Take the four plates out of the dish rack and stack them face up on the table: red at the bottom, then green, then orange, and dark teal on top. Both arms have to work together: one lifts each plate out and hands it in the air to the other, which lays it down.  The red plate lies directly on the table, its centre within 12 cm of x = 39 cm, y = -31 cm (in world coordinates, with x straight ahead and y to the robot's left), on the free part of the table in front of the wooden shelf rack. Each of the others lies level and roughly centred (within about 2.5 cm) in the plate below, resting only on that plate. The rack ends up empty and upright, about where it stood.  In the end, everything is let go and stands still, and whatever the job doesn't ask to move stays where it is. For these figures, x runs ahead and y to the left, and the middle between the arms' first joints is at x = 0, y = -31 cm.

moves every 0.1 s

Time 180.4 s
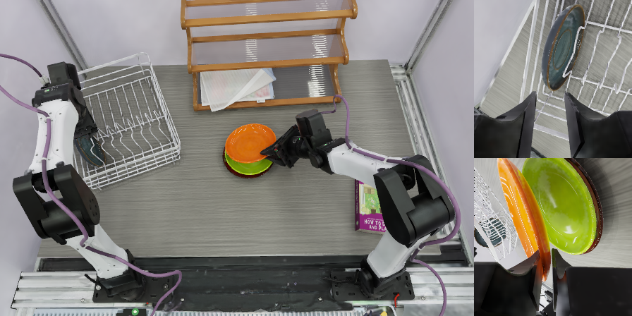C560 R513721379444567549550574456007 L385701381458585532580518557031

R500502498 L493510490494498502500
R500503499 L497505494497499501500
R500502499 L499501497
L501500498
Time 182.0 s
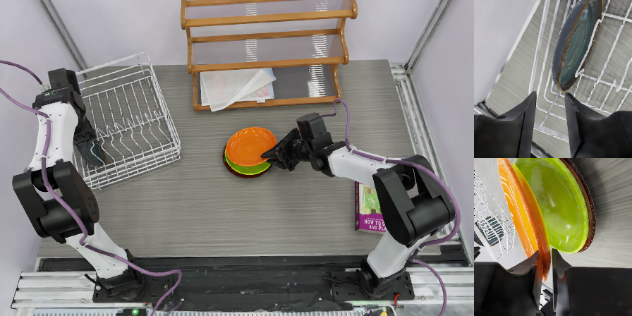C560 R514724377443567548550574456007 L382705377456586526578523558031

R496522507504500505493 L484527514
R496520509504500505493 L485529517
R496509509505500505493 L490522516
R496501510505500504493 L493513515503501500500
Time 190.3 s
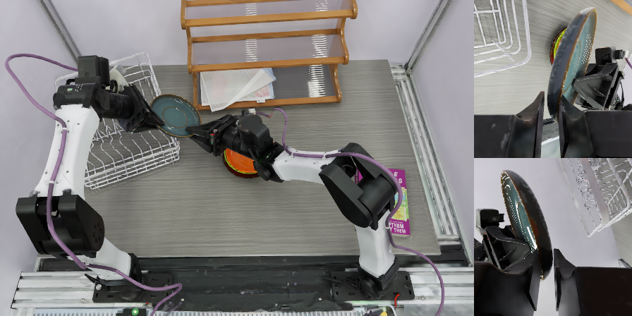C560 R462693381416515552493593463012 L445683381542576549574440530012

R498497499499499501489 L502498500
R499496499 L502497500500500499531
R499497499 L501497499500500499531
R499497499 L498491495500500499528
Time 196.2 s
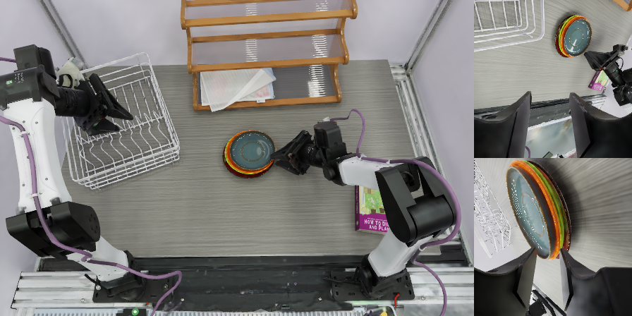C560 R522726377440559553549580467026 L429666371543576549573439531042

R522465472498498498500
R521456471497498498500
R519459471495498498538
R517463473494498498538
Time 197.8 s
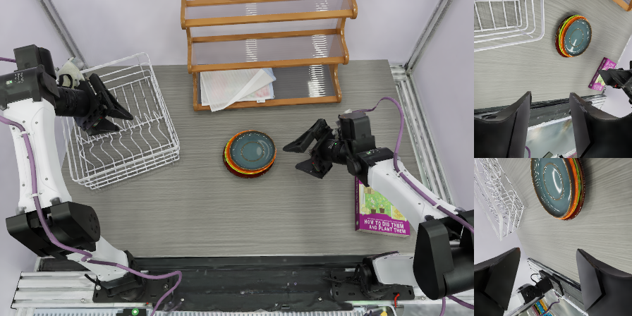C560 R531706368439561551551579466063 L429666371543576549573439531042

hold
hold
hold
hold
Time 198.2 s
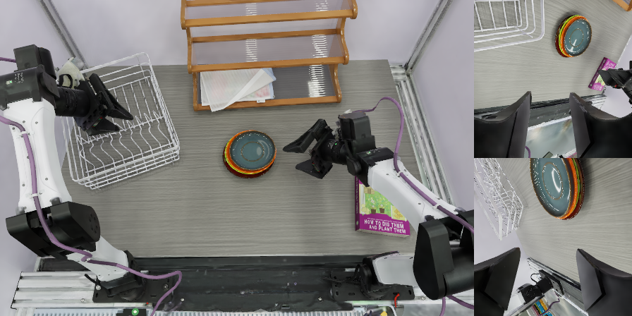C560 R531706367439561551551579465063 L429666371543576549573439531042

hold
hold
hold
hold
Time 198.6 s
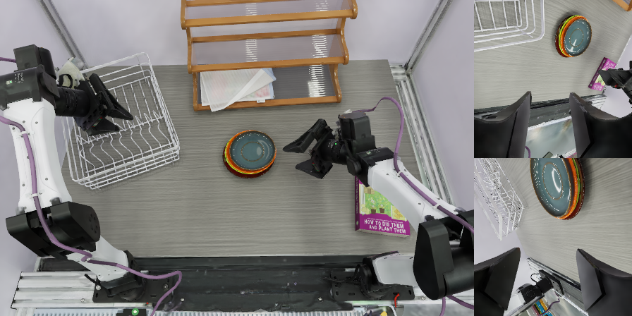C560 R531706367439561551551579465063 L429666371543576549573439531042

hold
hold
hold
hold
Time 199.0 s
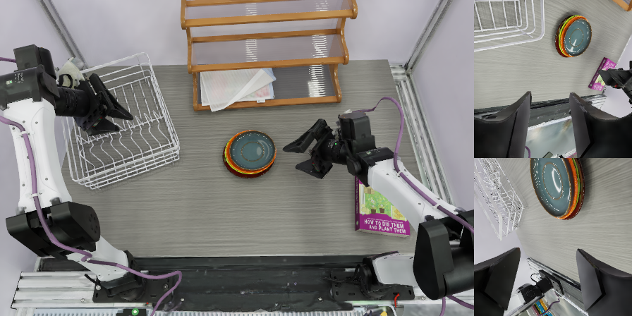C560 R531706367439561551551579465063 L429666371543576549573439531042

done
